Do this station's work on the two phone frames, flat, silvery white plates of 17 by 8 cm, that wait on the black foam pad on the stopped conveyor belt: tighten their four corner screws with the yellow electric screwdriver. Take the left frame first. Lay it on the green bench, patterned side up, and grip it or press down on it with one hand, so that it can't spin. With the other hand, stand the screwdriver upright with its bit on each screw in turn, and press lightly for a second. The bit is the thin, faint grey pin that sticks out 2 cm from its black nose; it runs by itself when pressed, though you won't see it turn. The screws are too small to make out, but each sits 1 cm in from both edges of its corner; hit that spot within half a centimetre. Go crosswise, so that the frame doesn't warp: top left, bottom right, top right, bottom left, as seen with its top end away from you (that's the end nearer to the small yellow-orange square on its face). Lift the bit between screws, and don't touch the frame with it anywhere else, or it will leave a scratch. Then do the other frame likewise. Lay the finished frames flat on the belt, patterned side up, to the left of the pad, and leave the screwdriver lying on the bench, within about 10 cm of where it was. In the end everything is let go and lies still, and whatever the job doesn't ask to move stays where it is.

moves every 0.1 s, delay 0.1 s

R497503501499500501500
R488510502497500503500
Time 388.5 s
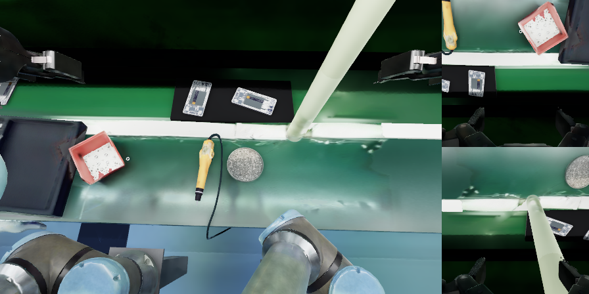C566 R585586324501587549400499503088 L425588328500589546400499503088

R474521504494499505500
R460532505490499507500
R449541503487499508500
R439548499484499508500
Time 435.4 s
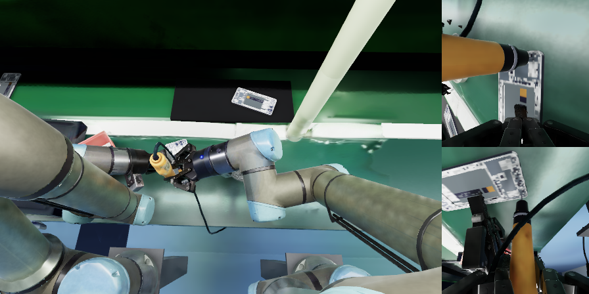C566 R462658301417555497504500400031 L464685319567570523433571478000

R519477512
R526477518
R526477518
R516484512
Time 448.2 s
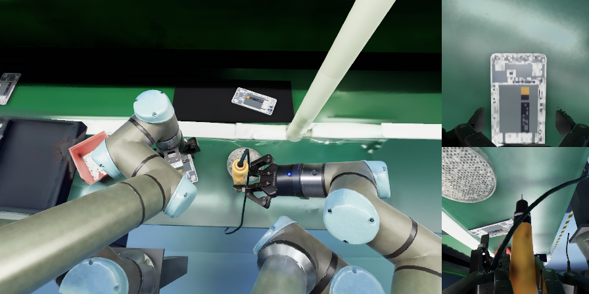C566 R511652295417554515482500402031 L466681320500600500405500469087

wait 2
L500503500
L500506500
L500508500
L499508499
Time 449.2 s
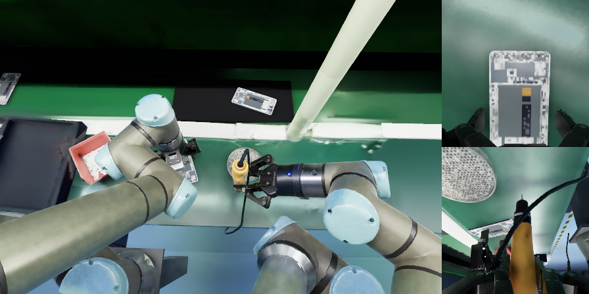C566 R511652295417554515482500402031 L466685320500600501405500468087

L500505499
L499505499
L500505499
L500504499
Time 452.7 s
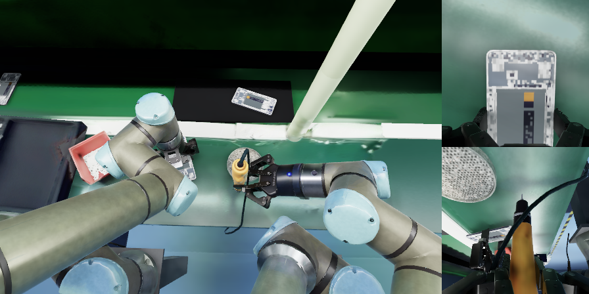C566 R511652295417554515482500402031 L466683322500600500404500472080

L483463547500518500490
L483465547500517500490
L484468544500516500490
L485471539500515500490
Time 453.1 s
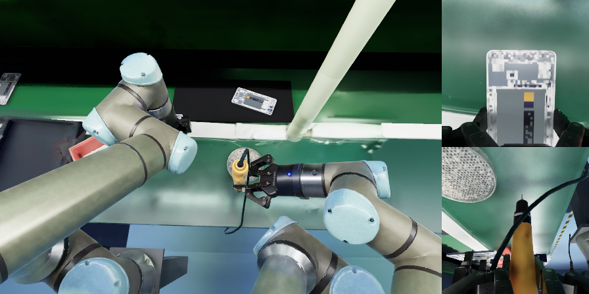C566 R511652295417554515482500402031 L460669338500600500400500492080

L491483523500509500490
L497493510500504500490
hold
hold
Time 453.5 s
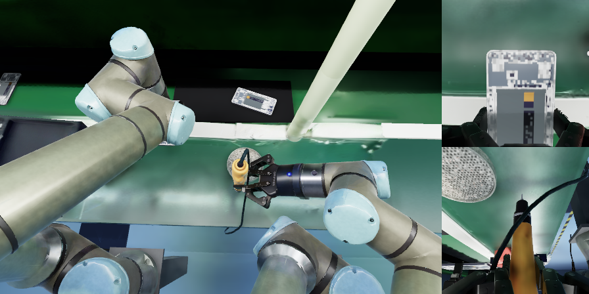C566 R511652295417554515482500402031 L457664345499600500400499503080

L497501508
L487505527
L470513554
L450524577
L429537589
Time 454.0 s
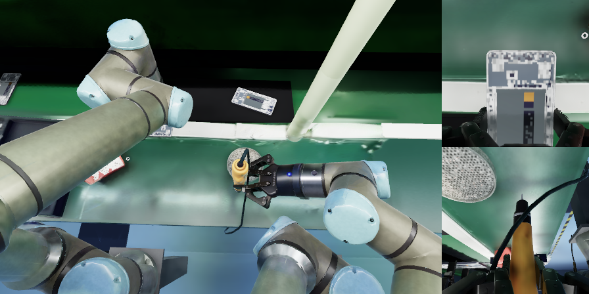C566 R511652295417554515482500402031 L450667357499600500400499503080

L410549589
L398558579
L397560562
L411553543
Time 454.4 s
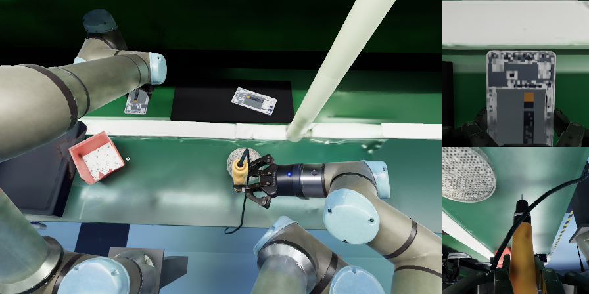C566 R511652295417554515482500402031 L418685388499600500400499503080

L439536524
L472516510
L493504502
hold
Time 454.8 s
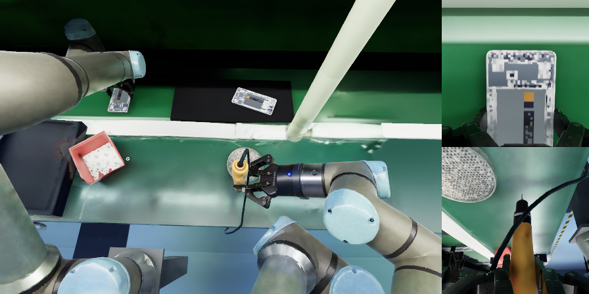C566 R511652295417554515482500402031 L399697396499600500400499503080

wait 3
L500502500
L500504500
L500505500
L500504500
L500503500500500499514
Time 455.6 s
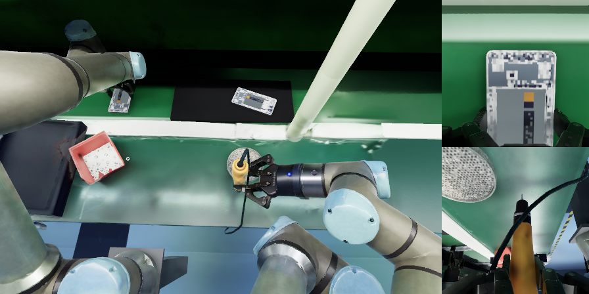C566 R511652295417554515482500402031 L399697397500600500400500503080

L500502500500500499508
L500500500500500500508
L499498500500500500505
L499486500
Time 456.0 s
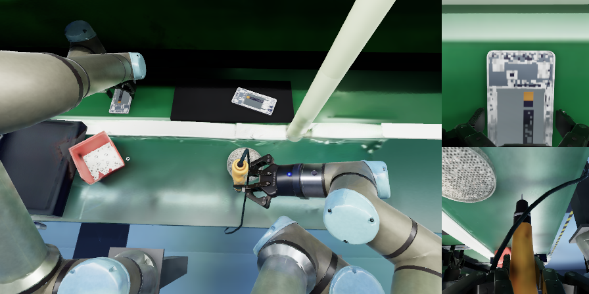C566 R511652295417554515482500402031 L399698397500600500400500503087

L500474500
L517464501
L535465500
L549465500
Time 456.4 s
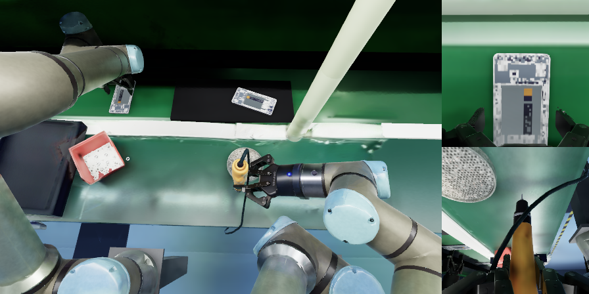C566 R511652295417554515482500402031 L402690396500600500400500503087

L549466499
L531478499
L513490499
hold
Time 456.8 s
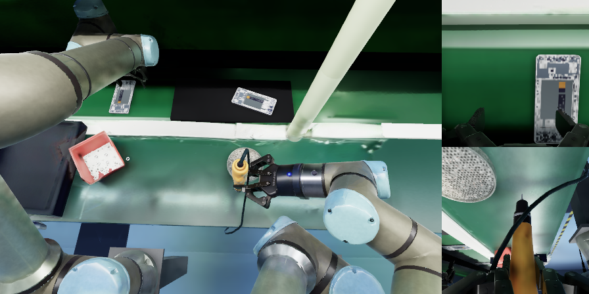C566 R511652295417554515482500402031 L416680396500600500400500503087

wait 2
L501499501
L506500502500498500500
L513500504500495500500
L522502506500493500500
L529503508500491500500
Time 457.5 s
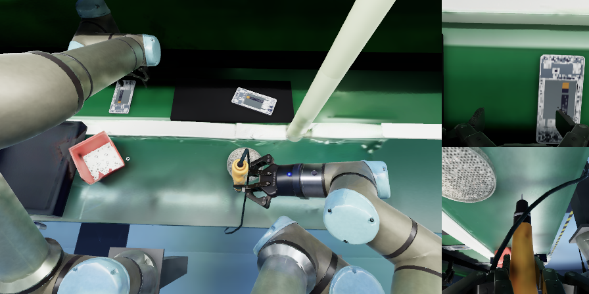C566 R511652295417554515482500402031 L419680397500600500400500499087

L535505509499489500500
L541504510500487501500
L546506509500486501500
L551506508500484500500
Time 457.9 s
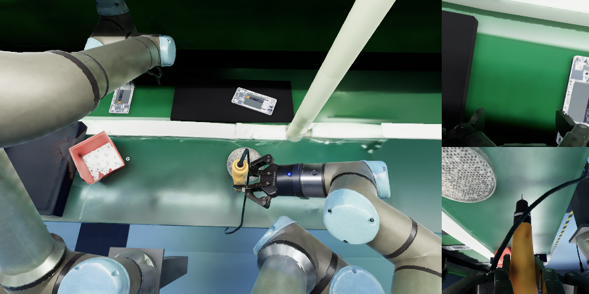C566 R511652295417554515482500402031 L431681400500600500401500485087

L555506507500483500500
L560506506500482500500
L563507504500481500500
L564507503500480500500
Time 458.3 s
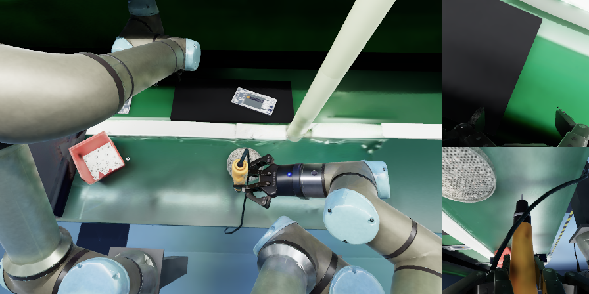C566 R511652295417554515482500402031 L451683402500600500407500463087

L566507500500480500500
L567508498500480500500
L567508495499480500500
L566508493500480500500
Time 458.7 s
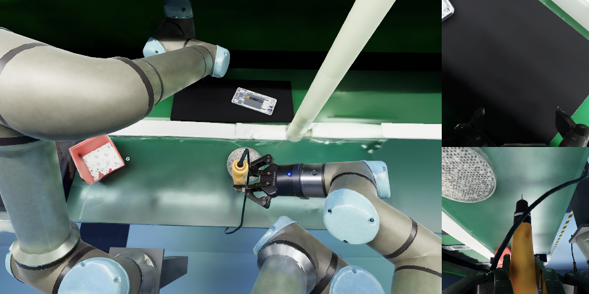C566 R511652295417554515482500402031 L475685402500600500419500441087

L565507490500481500500
L562508489500481500500
L560507488500482500500
L556508486500483500500
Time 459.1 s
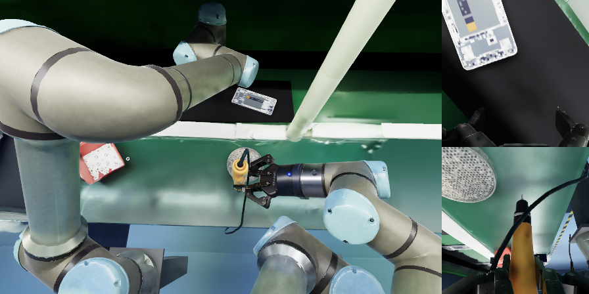C566 R511652295417554515482500402031 L498687399500600500436500423087

L552507485500485500500
L547506486500486500500
L542505487500488500500
L535505488500489500500
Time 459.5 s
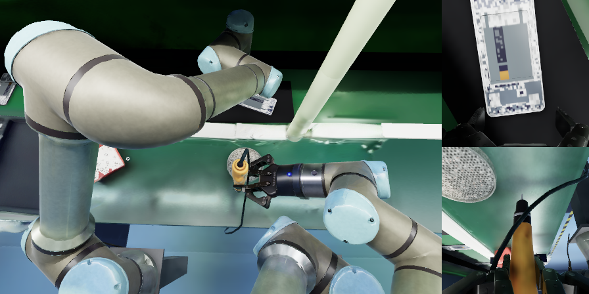C566 R511652295417554515482500402031 L516689393500600500452500412087

L528505490500491500500
L520504492500494500500
L513503495500497500500
L506501498
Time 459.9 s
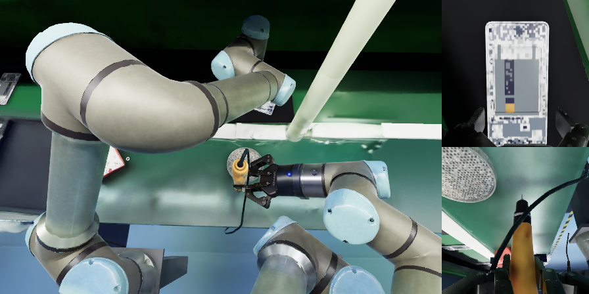C566 R511652295417554515482500402031 L525690390500600500461500408087

L503501500
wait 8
L500502500
L500503500
L501504501
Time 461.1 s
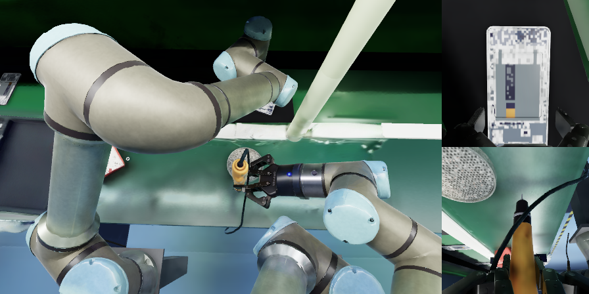C566 R511652295417554515482500402031 L527691390500600500462500408087

L501503501
L501503501
hold
L500502501
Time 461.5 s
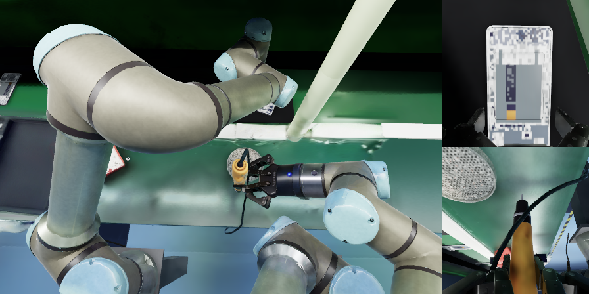C566 R511652295417554515482500402031 L527692390500600500462500408087

L500502501
L500503500
L500503500
L500503500
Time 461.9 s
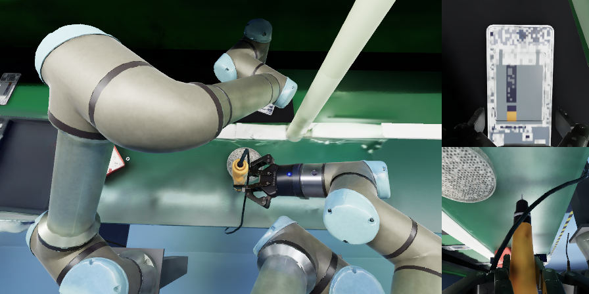C566 R511652295417554515482500402031 L527693390500600500462500408087

L500504500
L500503500
L499503500
L499502500
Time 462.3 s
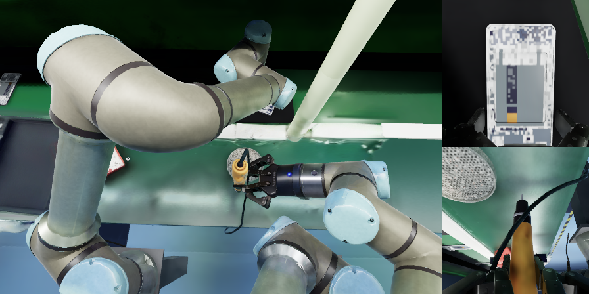C566 R511652295417554515482500402031 L527694390500600500462500408087

hold
hold
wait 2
L500500500500499500460
L500500500500499500460
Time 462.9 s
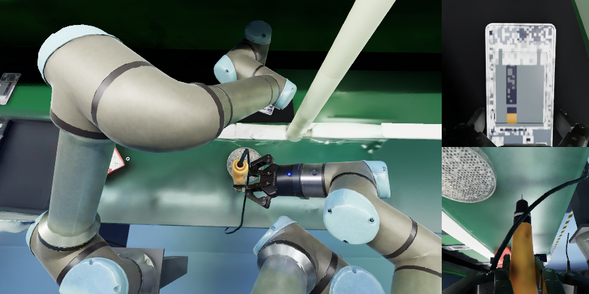C566 R511652295417554515482500402031 L527694390500600500462500408087

L500500500500499500460
L500500500500500500460
L500500500500500500460
L500500500500500500460
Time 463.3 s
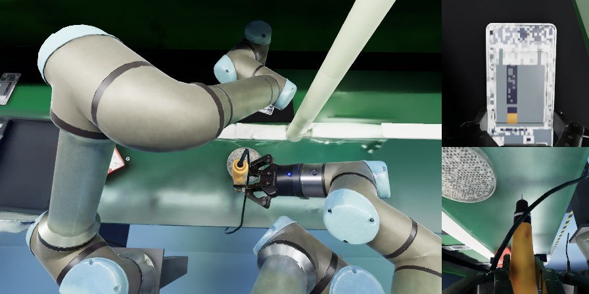C566 R511652295417554515482500402031 L527694390500600500463500407079

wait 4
L496485500500504500490
L493469500500507500490
L484462500500514500490
L478467500500518500490
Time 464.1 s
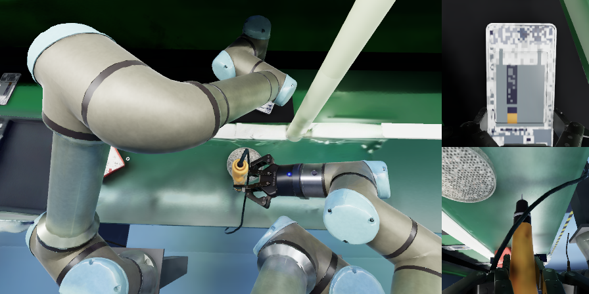C566 R511652295417554515482500402031 L525688390500600500457500410079

L471474499500522500490
L469475499500522500490
L468476499500522499490
L468475499500522499490
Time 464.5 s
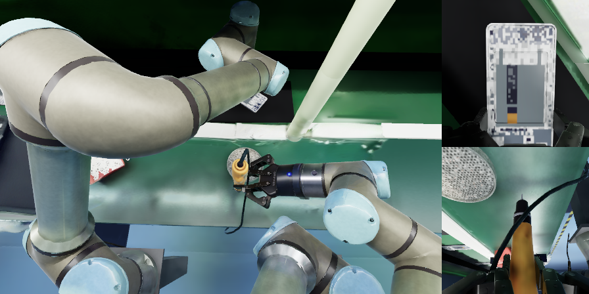C566 R511652295417554515482500402031 L515679390499600500435499424079

L468476499500522499490
L468475499500522500490
L468476499500521500490
L468476498501521500490
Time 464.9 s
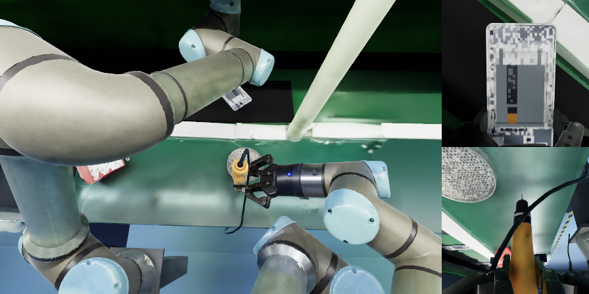C566 R511652295417554515482500402031 L503671389500600499417500445079

L470478499501520500490
L473479499500519500490
L484486500500511500490
L493492500500505500490
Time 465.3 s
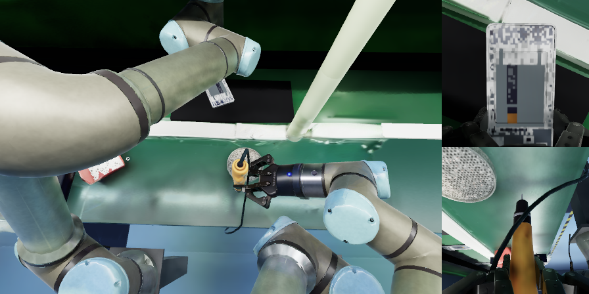C566 R511652295417554515482500402031 L493664389500600500406499466079

L501497500
L501498500
L501498501
L501498501
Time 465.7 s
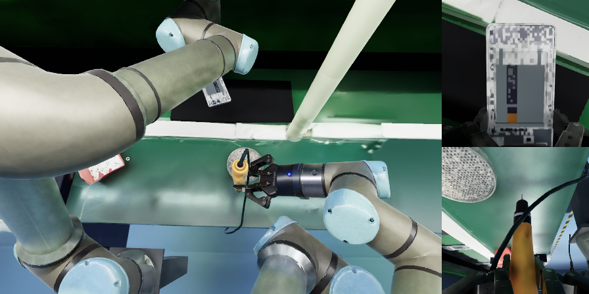C566 R511652295417554515482500402031 L492663389499600500405499468079

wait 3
L499501496
L496505486
L490512470
L484518454
L478523442
L473527432
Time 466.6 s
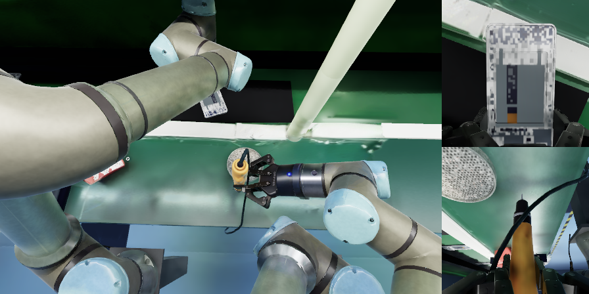C566 R511652295417554515482500402031 L488667377500600500405500469079

L469530425
L465531421
L463530423
L463528428
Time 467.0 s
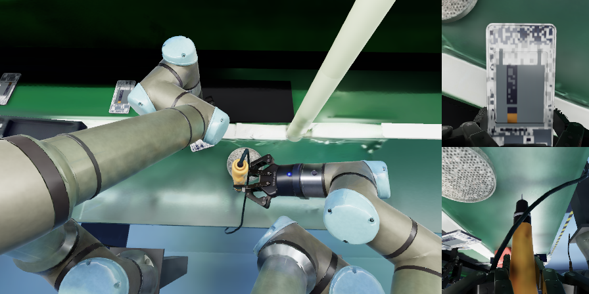C566 R511652295417554515482500402031 L476678351500600500405500469079

L467524437
L474519451
L483512469
L492506486
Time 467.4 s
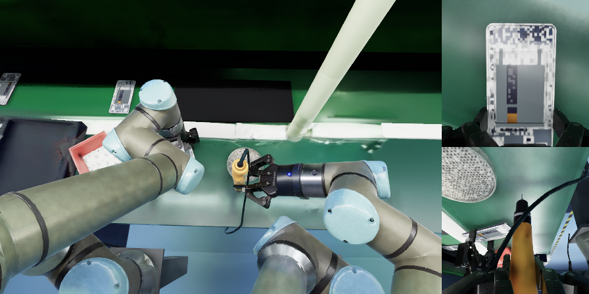C566 R511652295417554515482500402031 L465686329500600500405500469079

L498502496
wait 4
L499503500
L499504500
L499505500
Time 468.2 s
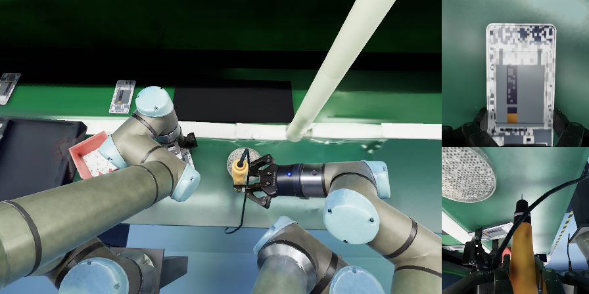C566 R511652295417554515482500402031 L464687327500600500405500469079

L500503500
L500503500500499500514
L500502500500499500508
L500500500500500500508
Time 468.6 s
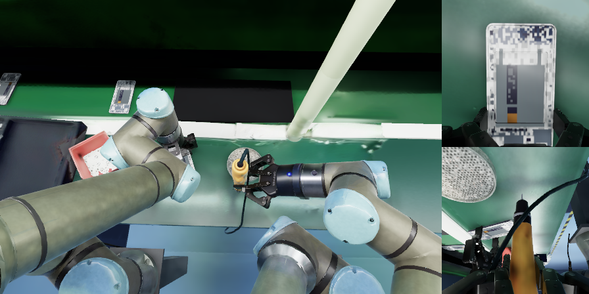C566 R511652295417554515482500402031 L464688327500600500405500468081

L500498500500500500505
L498489497
L497480495
L497481493502500495465
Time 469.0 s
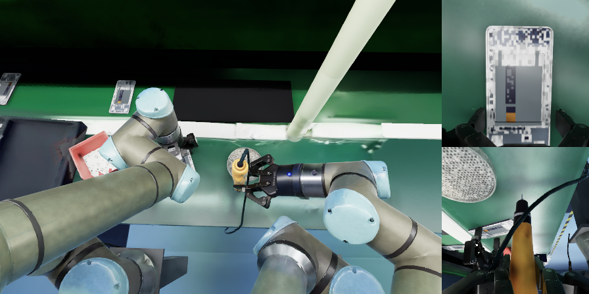C566 R511652295417554515482500402031 L463687326499600500405499468087

L499489493503500491465
L498496492504500489467
L499497494503500491483
L499497495503500492463
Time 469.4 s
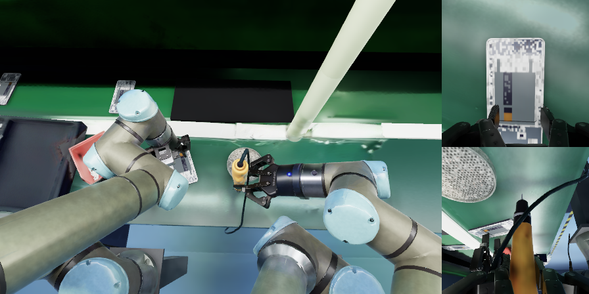C566 R511652295417554515482500402031 L463683324509600503406510468053

L499497496503500492465
L499497495503500492467
L499498495502500493483
L500498496502500493500
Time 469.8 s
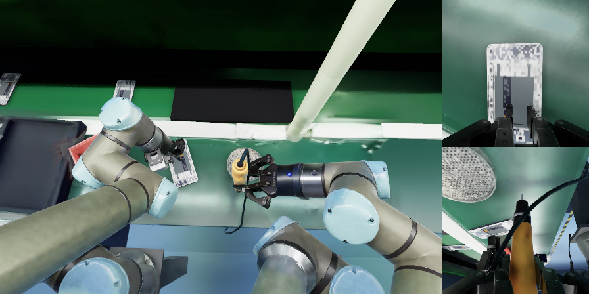C566 R511652295417554515482500402031 L463682322519598507407520469019

L499498497502500495500
L500499497502500495482
L500499497502500495482
L500500497502500493484
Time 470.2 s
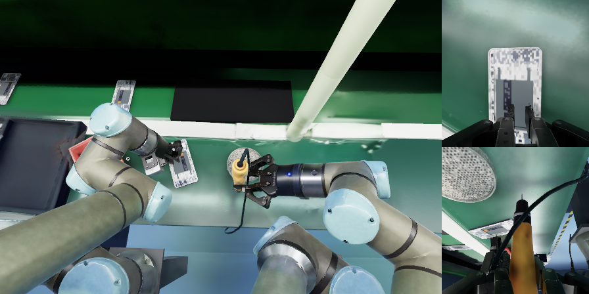C566 R511652295417554515482500402031 L463681321526596509409527469009

L500500497502500494500
L500501497502500494500
L500500498502500495500
L499501498501500495500
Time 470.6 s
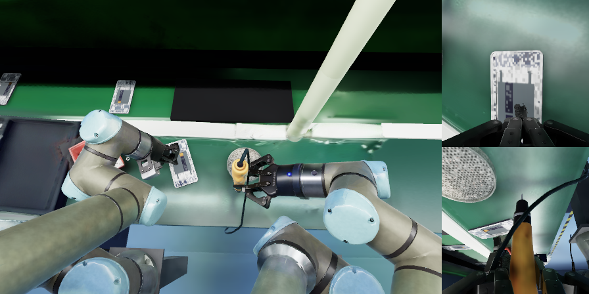C566 R511652295417554515482500402031 L463681320533594511411535470000

L500501498503500492500
L501501498504500487500
L500501499504500488500
L500501500504500486500
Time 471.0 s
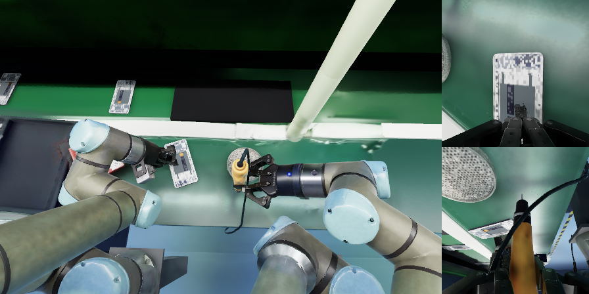C566 R511652295417554515482500402031 L463682319544588515416547472000

L501502500506500484500
L501503500507500480500
L501502500506500481500
L500501500504500488500
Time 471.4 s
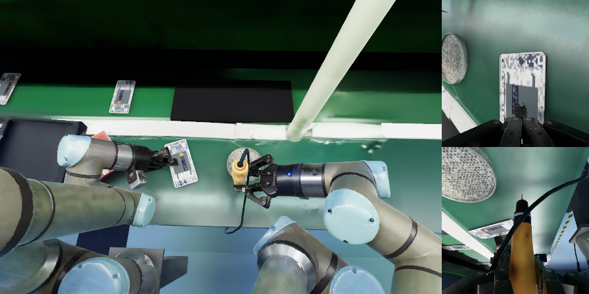C566 R511652295417554515482500402031 L464682319562576521428565476000

L500501499501500495500
L500500500
hold
hold
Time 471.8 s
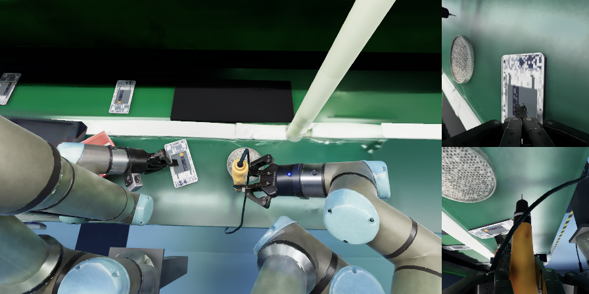C566 R511652295417554515482500402031 L464683319567571522433571477000

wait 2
L500500501
L500502500
L500503500
L499504499
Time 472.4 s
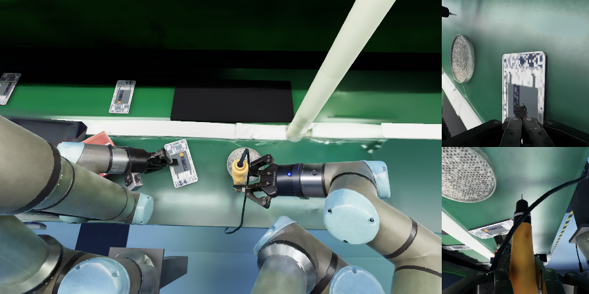C566 R511652295417554515482500402031 L464683319567571522433571477000

L499503499
L500503499
L500503499
L500504499
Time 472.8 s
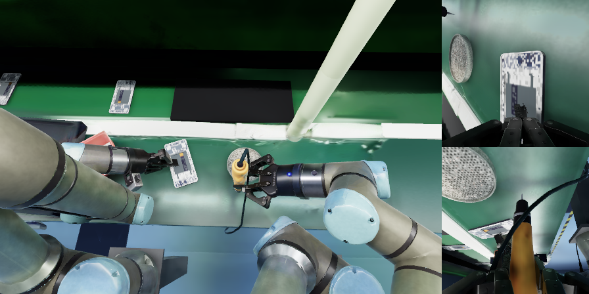C566 R511652295417554515482500402031 L463684319567571522433571477000

L500504499
L500503499
L500503499
L500503499
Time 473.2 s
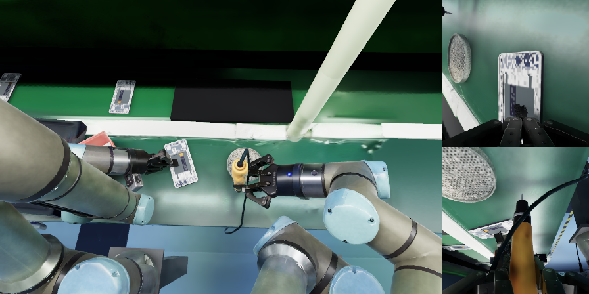C566 R511652295417554515482500402031 L464684319567571522433571477000

L500503499
L500500500
hold
L500499500
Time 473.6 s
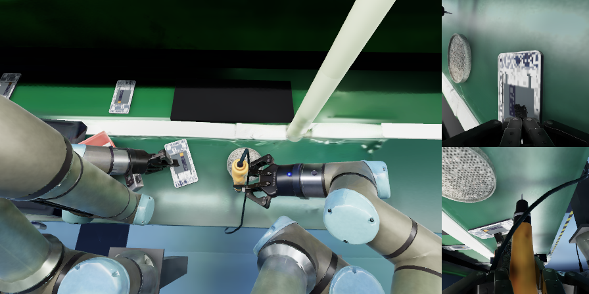C566 R511652295417554515482500402031 L464685319567571522433571478000

hold
L500501500
L500502500
L500503500
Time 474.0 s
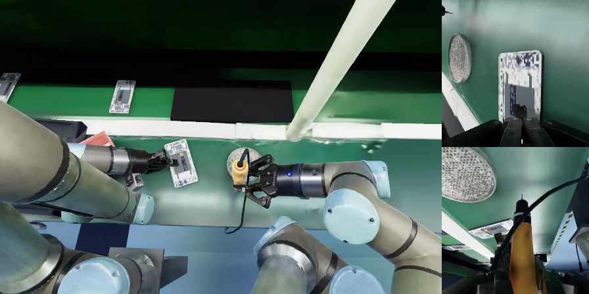C566 R511652295417554515482500402031 L464684319567571522433571477000

hold
hold
hold
hold
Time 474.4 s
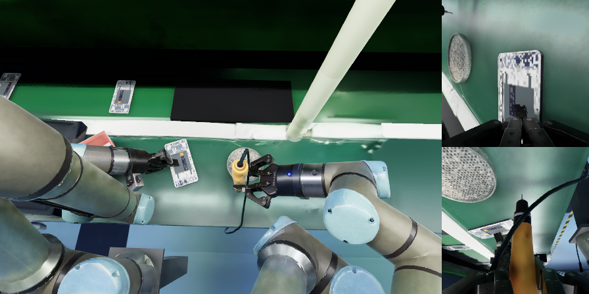C566 R511652295417554515482500402031 L464685320567570523433571478000

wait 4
R500500501
R501499504
R501497508500499499490
R502495513499498498490
R501494518499498497490
R500493524499498497490
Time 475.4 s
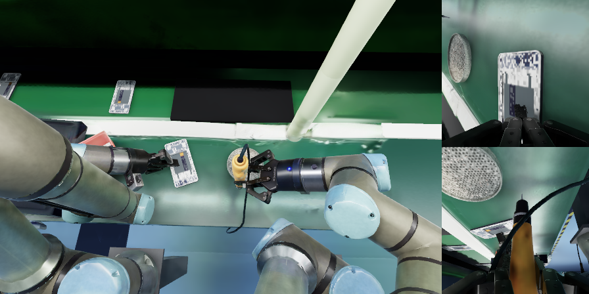C566 R512651298418556513483500401031 L464685320567570523433571478000

R496493529500498497490
R493493533499497497490
R487494536500497497490
R481495540500496498490
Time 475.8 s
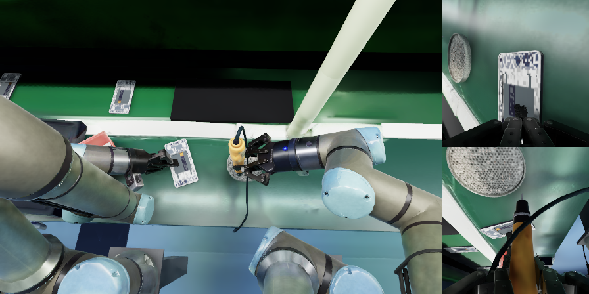C566 R510649309420559511486499401031 L464685320567570523433571478000

R473497541501496499490
R466499542500496499490
R459501540500496500490
R452503537500496501490
